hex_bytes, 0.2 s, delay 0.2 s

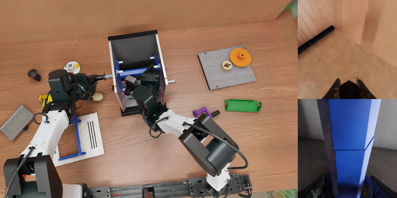R 6 786 402, 10 19 98, -3 -98 20, 41. L -223 788 370, 37 57 73, -11 -76 64, 18. Camera 947, -1 94 34, 100 1 0

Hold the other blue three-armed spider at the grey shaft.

8008008008008008008C07C180282E7F37FC806E0C
